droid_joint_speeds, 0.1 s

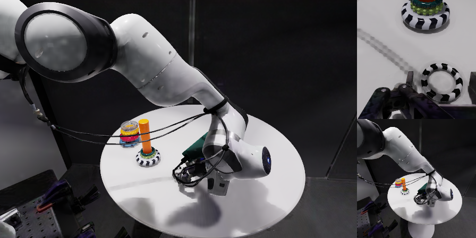R joints -18 59 -11 -85 51 95 27, 555 -99 25, -13 81 -57, 99 15 -1, 77. Camera 195 -488 541, 59 65 -48, 74 -68 -1

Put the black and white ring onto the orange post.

[0.00, 0.01, 0.00, 0.01, 0.00, -0.01, 0.01, 0.14]
